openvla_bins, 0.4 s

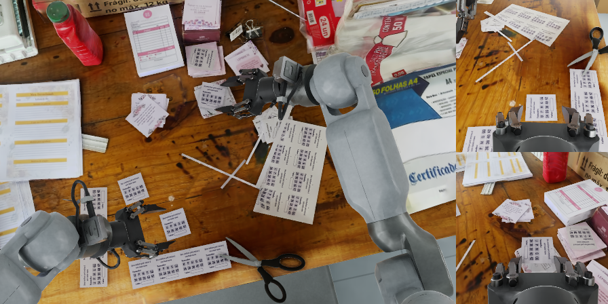R -14 -115 1228, -70 4 71, 17 -96 23, 54. L -123 149 1167, 62 -2 79, 30 93 -22, 67. Camera 1200, 0 -23 -97

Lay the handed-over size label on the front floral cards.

128 128 128 127 129 128 133 128 128 128 128 128 128 195
